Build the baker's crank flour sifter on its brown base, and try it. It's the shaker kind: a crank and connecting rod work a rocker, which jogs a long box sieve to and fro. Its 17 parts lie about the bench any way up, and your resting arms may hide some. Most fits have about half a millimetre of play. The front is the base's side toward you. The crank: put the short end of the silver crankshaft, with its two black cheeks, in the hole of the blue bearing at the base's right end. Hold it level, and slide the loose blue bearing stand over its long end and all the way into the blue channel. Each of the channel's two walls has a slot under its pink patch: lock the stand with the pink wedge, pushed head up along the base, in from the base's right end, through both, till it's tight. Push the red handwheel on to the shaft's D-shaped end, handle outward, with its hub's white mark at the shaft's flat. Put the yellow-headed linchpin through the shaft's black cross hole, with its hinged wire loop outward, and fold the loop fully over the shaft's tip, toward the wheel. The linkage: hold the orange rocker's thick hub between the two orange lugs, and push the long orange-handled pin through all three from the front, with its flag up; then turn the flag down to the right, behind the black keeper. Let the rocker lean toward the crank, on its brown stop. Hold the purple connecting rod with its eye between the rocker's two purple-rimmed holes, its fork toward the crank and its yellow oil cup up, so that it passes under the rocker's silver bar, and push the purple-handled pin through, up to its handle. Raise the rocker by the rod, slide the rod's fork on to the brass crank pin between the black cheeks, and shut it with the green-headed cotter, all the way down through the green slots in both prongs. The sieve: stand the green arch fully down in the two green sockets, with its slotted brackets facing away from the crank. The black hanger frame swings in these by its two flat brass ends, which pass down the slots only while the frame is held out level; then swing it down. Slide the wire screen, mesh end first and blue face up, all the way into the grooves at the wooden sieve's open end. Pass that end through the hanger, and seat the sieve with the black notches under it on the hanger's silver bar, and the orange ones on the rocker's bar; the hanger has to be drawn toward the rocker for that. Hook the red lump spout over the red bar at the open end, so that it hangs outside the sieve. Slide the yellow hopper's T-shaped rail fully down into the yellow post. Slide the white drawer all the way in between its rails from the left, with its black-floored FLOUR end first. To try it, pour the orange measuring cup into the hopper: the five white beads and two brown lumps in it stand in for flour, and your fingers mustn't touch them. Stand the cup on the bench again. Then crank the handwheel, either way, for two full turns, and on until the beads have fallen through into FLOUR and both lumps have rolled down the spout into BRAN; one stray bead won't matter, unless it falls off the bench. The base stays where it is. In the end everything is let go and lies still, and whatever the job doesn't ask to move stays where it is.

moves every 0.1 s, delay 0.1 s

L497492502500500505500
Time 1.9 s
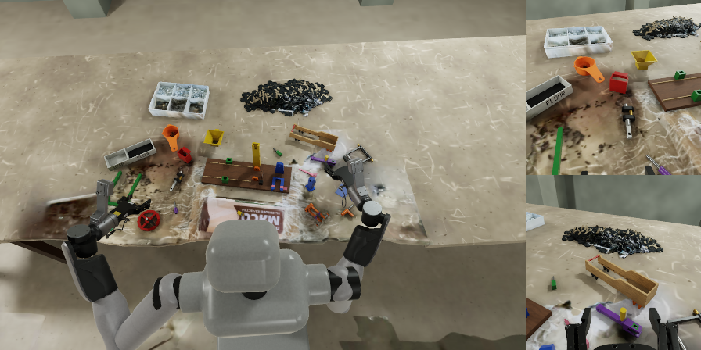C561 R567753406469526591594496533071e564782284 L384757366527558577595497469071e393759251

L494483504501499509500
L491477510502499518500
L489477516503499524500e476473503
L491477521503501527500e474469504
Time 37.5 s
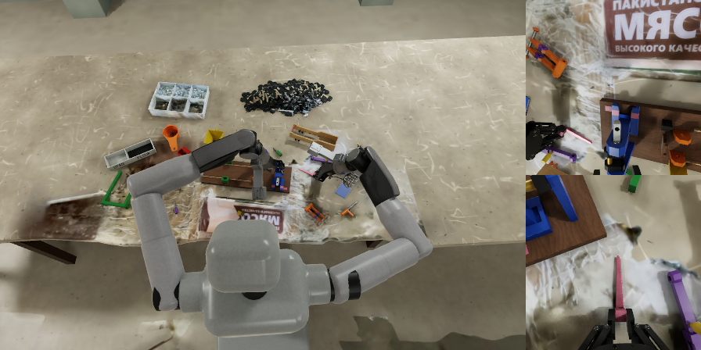C561 R552784407457587525549499587012e612729317 L511756397535591521406533511040e418691344

R500501500500500500489
R500501500500500500489
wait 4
R500493499
R500486499
R500479501
R500477502
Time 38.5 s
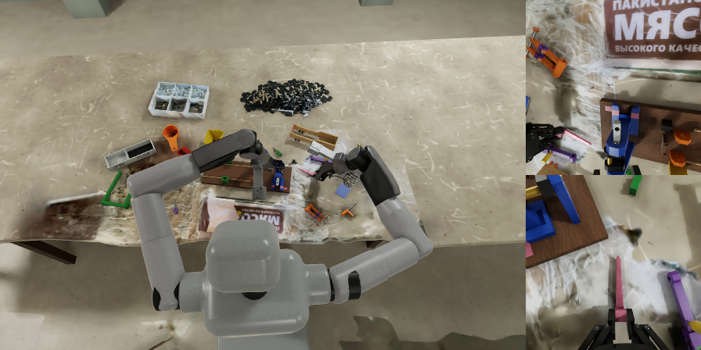C561 R552781406457587524549500587012e612728317 L511756397535591521406533511040e418691344

R500479502
R500482501
R501489501
R501495501
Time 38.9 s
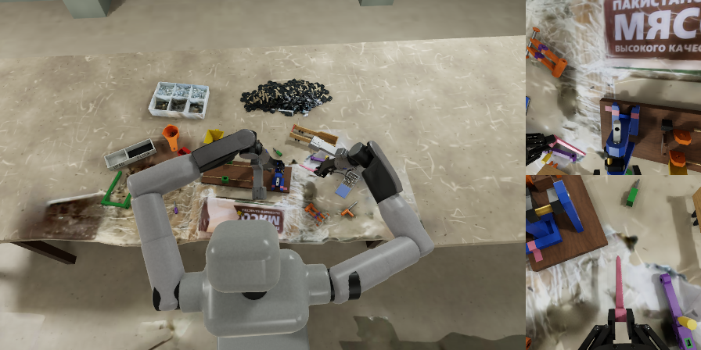C561 R552774407457587525549500587012e612727317 L511756397535591521406533511040e418691344

R500498500
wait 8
R499493495500497500490 L497497499502496501500
R498486489500494500490 L494494499504493501500
R494495476500486500490 L489496498506489502500
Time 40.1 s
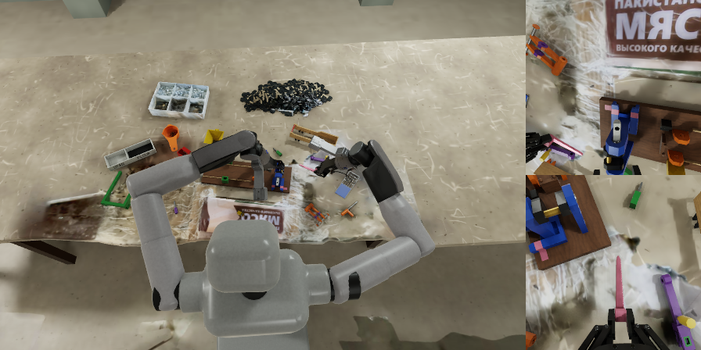C561 R552772405456587523546500589013e612726317 L511755397533591524406532508040e417690343

R490508465500480500490 L485499499509485503500
R485521462499480499490 L483502496511483502500
R479526464499481499490 L482503495511482501500
R476520475499486500490e500498501 L481505494511482501500e496485493
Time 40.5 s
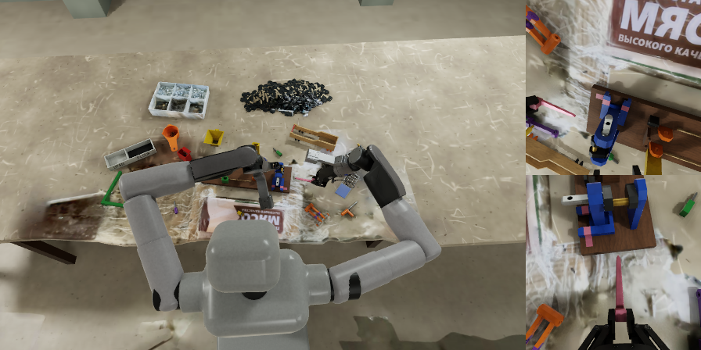C561 R547775393452587512522499598013e614724314 L505755397523587543405530490040e414687341

R476513486499492500490e498498506 L482504493512482500500e500484494
R487504497500497500490 L480504493512483499500
R494500499 L481505491511484498500
L481505491510485496500
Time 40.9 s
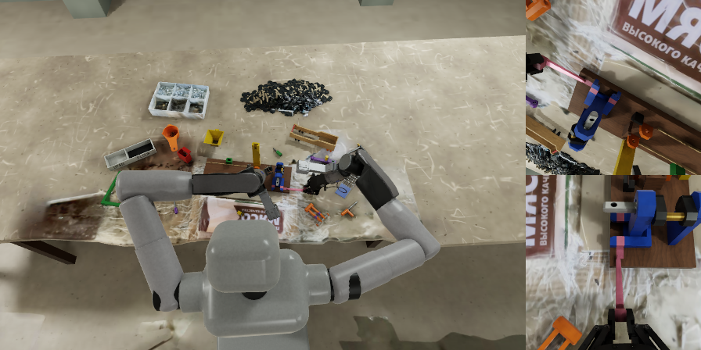C561 R540779387451587506512500599013e614724315 L497756395510578562411535470040e413682339

L483504491510486496500
L486504493507490497500e507490498
L491504493505493498500e508489498
Re501493501 L494500498503496499500
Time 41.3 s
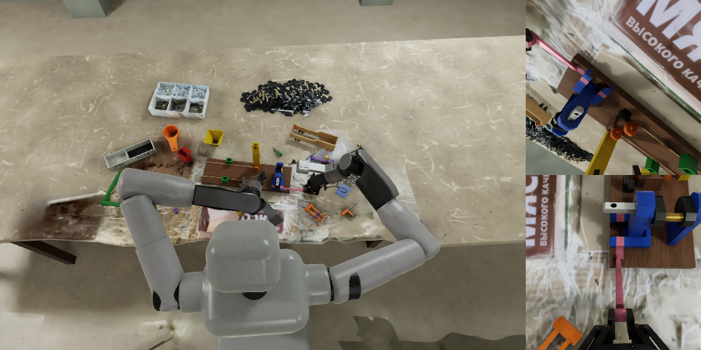C561 R540779387451587506512500599013e614723315 L491758391502570572420544459040e415681339

Re501493501 L499501499
R502500501
hold
hold
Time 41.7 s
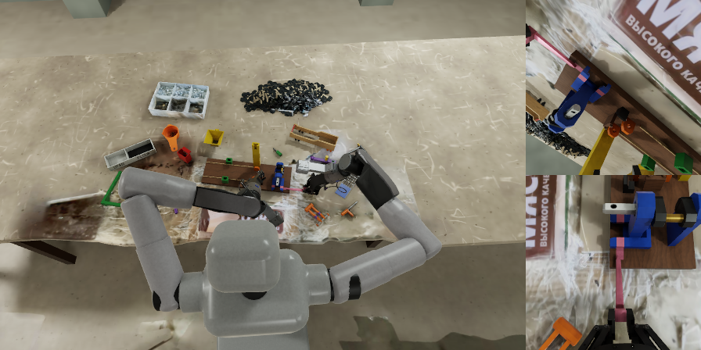C561 R539779387451587506512500599013e614722315 L490758391501569573420544459040e416680338

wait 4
R496500501
R492500501501500499490
R493500501
R496500500
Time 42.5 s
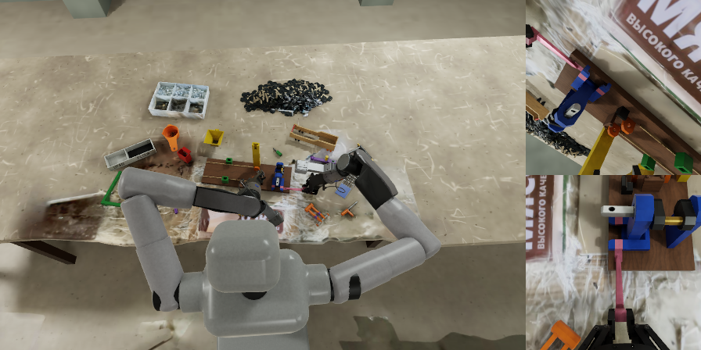C561 R538779388451587507512499599013e614722315 L490758391500569573421544459040e416680338

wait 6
R499500500
R499500500501500501490
R497500500
R497500499
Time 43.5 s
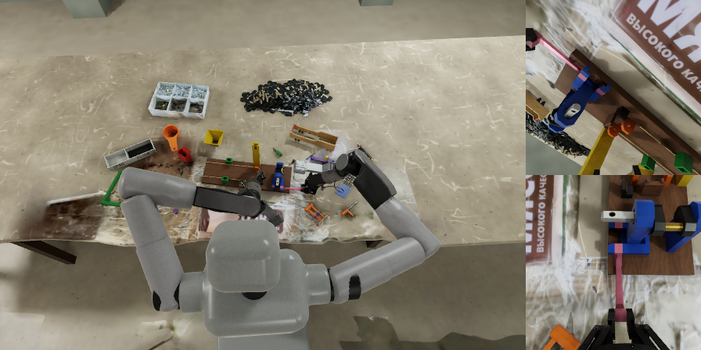C561 R537779388451587508512498599013e614722316 L490758391500569573421544459040e416680338

R495500499
R494500500
R492499500
R492499500e498495505
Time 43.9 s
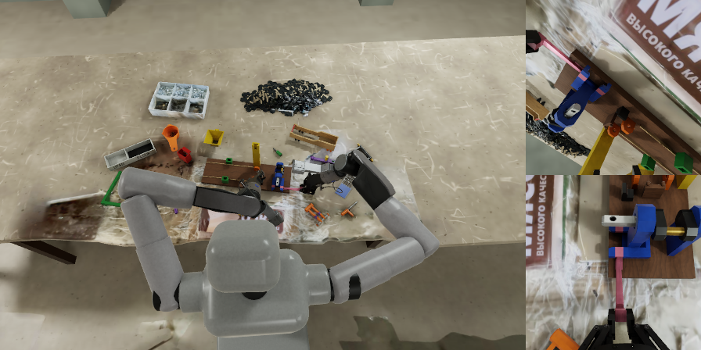C561 R536779388451587508512498599013e613723316 L490758391500569573421545459040e416680338

R494500500e499494504
R498499500
hold
hold
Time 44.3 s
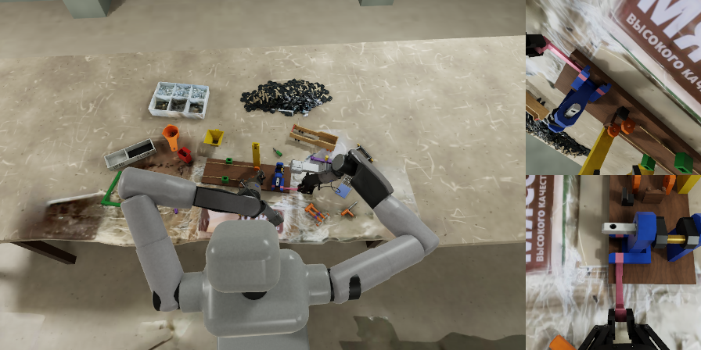C561 R534779388451587508512498599013e613721318 L490758391500569573421545459040e416680338

hold
R494500500
R489500502
R486500502
R486500502
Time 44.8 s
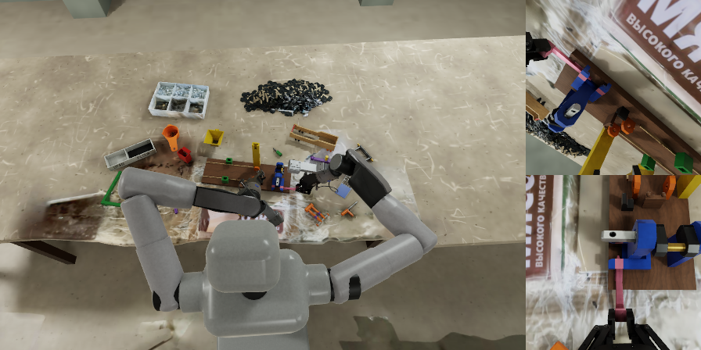C561 R531779389451587508512498599013e612722319 L490758391500569573421545459040e416680338

R486500501
R485500501
R490500501
R492500501
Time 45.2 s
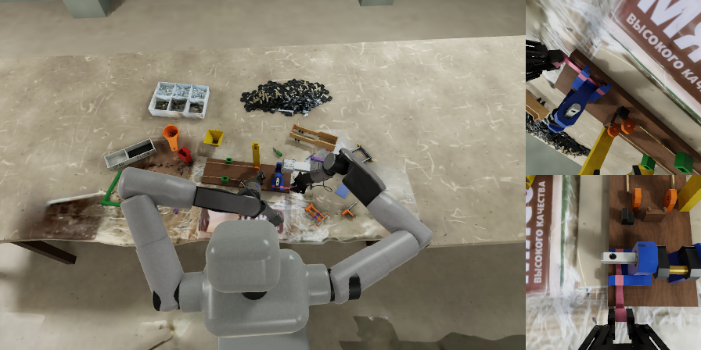C561 R526779389451587508512498599013e610723322 L490758391500569573421545459040e416680338

R493500501
R492500501
R494500501
R494500501
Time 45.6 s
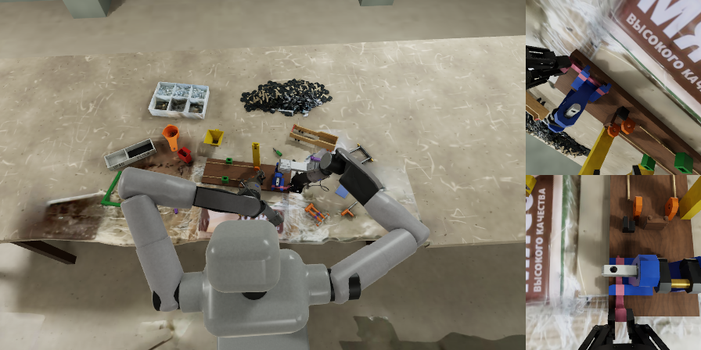C561 R523779389451587507512498599013e609724324 L490758391500569573421545459040e416680338

R494500501e498496505
R493500501e497495506
R494499501
R495499501
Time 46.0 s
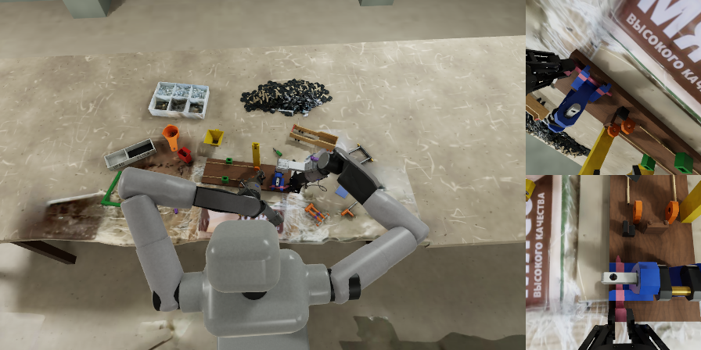C561 R522779389451587507512499599012e608723325 L490758391500569573421545459040e416680338

R496499501
R496499500
R496499500
R496500500
R496500500
R496499500
R496499500
R496499500
R496499500
R496499500
R496500500
R496499500
R498500500500499500516
R500500500500500500516
R501499500500500500513
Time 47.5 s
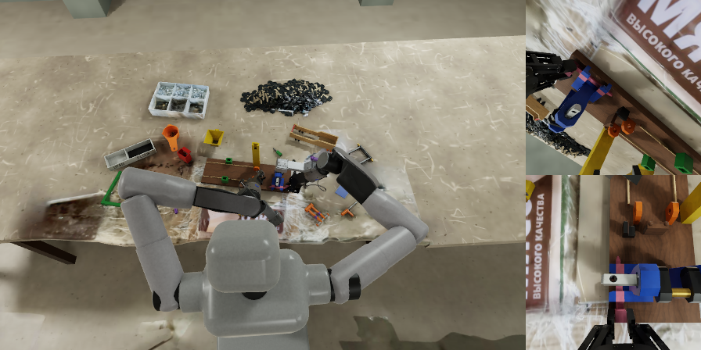C561 R521779389451587507512499599014e608723325 L490758391500569573421545459040e416680338

R503498500
R504494499
R506491499
R508486499
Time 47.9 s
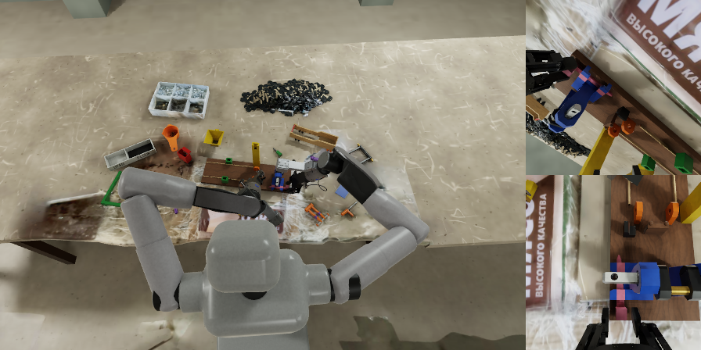C561 R522778389451587507512499599027e608722325 L490758391500569573421545459040e416680338

R510483499
R511481500
R512480500
R507487501
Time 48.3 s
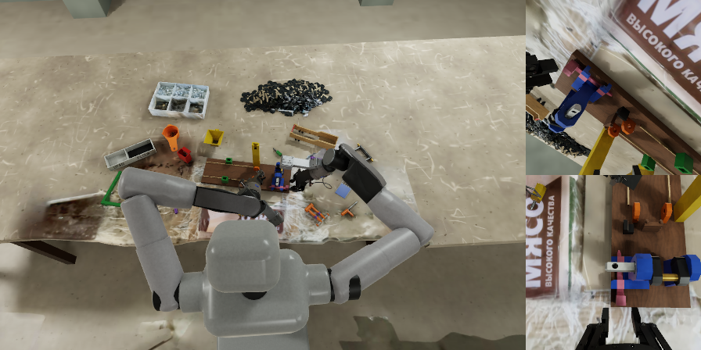C561 R526772388451587507512499599027e610720323 L490758391500569573421545459040e416680338

R503495501
hold
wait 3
L499490492498499499500
L498480485496499498500
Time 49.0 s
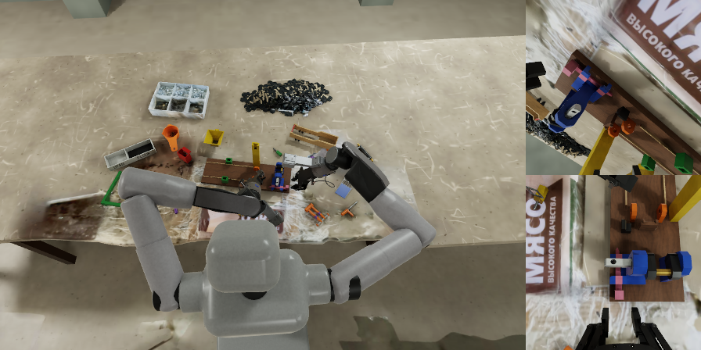C561 R527769389451587507512499599027e611719322 L490757390500569572421544458040e414680338

L495478472489497493500
L491483462481493488500
L487491462477492485500e461506481
L485499465476491484500e459512479
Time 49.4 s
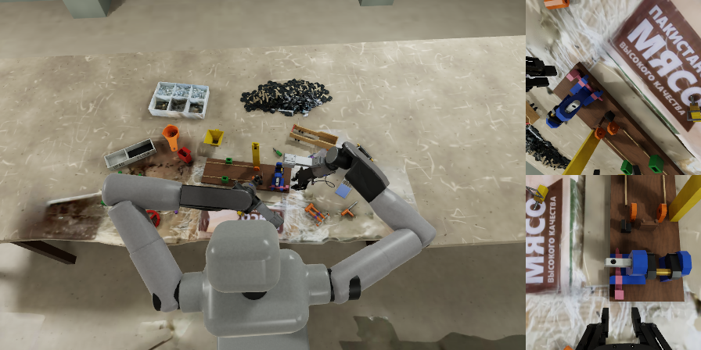C561 R527769389451587507512498599027e611719322 L487752377505583556430543443040e405680333

L478503470477490485500
L476508470477490484500
L470512472477488483500
L466514474477487483500
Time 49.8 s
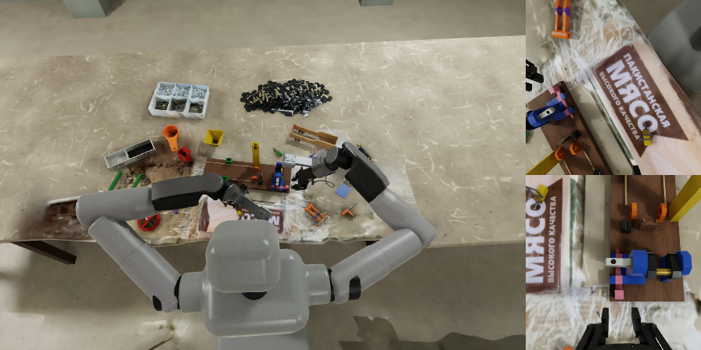C561 R527769389451587507512499599027e611719322 L479754364521594528448535422040e388689322

L458516475477486483500e457531445
L452517476478485483500e461530436
L443518479480483485500
L438519480481482485500
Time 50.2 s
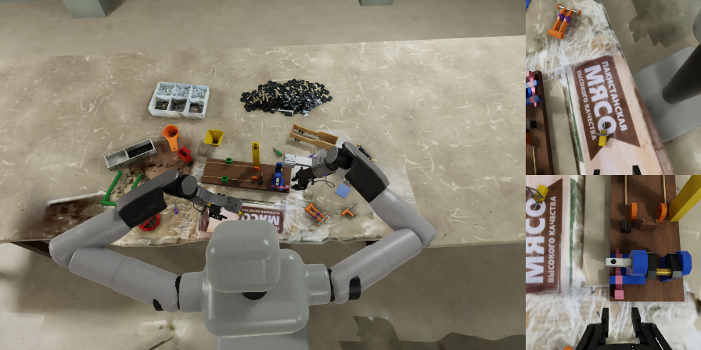C561 R527769388451587507512499599027e611719322 L463760353541591505471518406040e372702299

L437517482485482487500
L436515484487483490500
L445511487491486493500
L452509490494488494500
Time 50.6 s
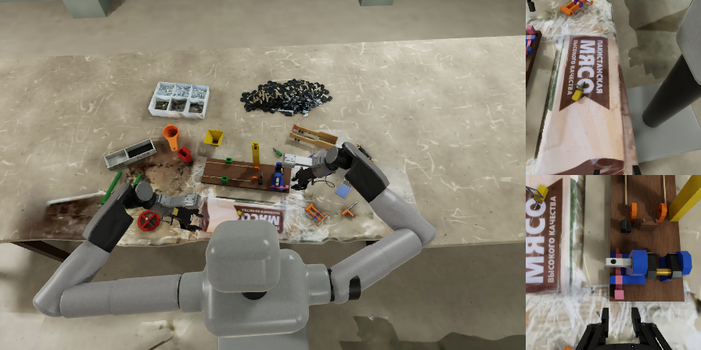C561 R527769388451587507512499599027e611719322 L438766345556583498495502400040e368710272

L460506491496491496500
L462505492496492498500
L457505490495492499500
L451505489495491499500
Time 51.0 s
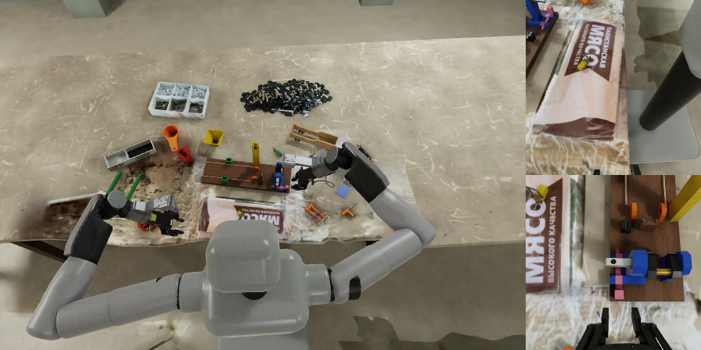C561 R527769388451587507512499599027e611719322 L422767342561579502507497400040e370707260

L441504490496490500500
L435501491497490501500
L431496495498491504500
L432493499499492506500
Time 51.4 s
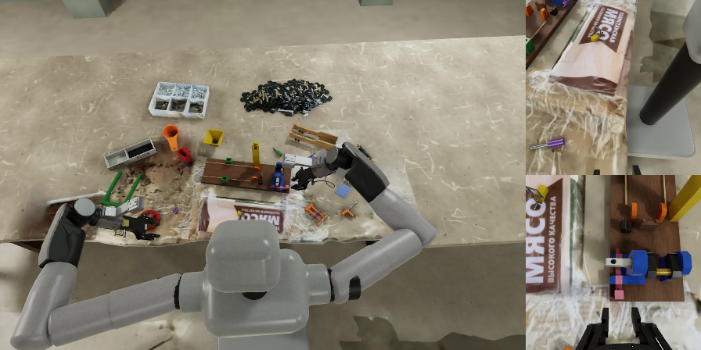C561 R527769388451587507512499599027e611719322 L399767338561579508519495402040e373693257

L440491511500496508500
L448490522501500510500
L472500530501504509500
L491511534501506507500
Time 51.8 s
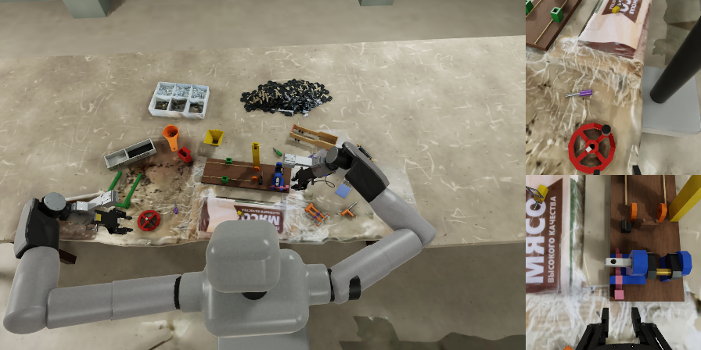C561 R527769388451587507512499599027e611719322 L377762344551585511523499403040e375681267

L508520526501505503500
L513524516501502501500
L510516506
L505506501
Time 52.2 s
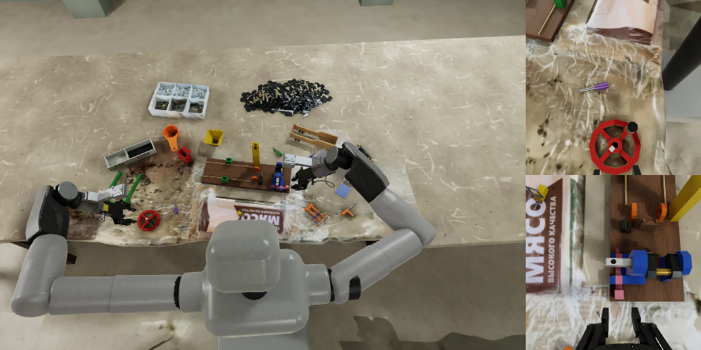C561 R527769388451587507512499599027e611719322 L377769353547588510518502402040e372685274

Le501497503
Le501496502
hold
hold
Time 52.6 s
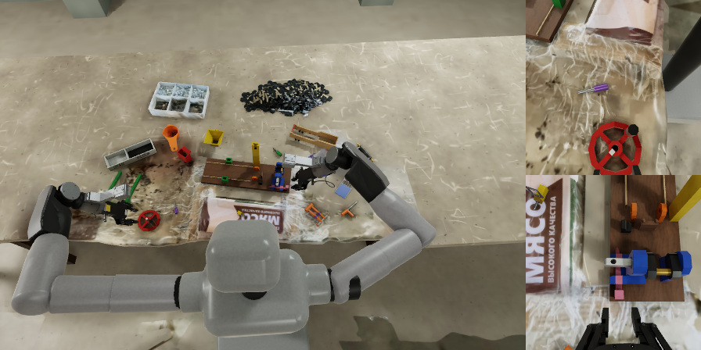C561 R527769388451587507512499599027e611719322 L378770353547588510518501402040e372685275

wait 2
L502502501
L503505501
L505510500
L506513500
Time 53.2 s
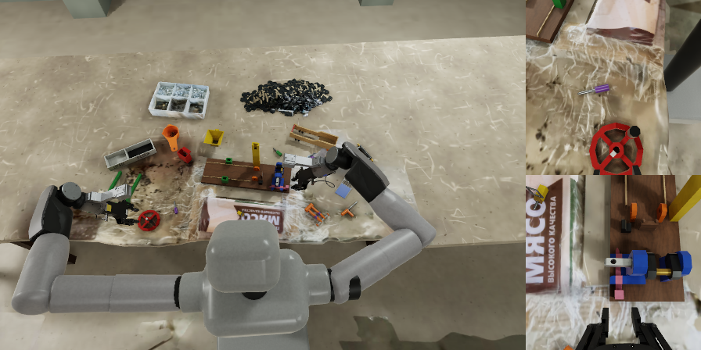C561 R527769388451587507512499599027e611719322 L379771354547588510518502402040e372686275

L508514499
L509515500500501500500e500500505
L509516499e500501506
L508516498
